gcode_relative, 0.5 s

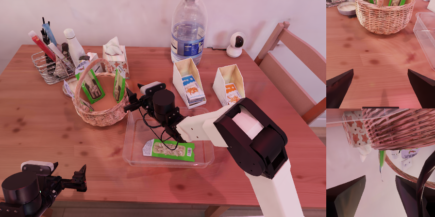R 474 89 148, 79 61 -10, -58 79 22, 46. L 216 271 91, 81 -14 -57, -13 -99 6, 88. Camera -20 0 696, 59 -2 -80, -3 -100 0

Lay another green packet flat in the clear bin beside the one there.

T1 G91 G1 X6.3 Y3.7 Z1.5 A3.1 B-1.1 C-1.9 S45.4
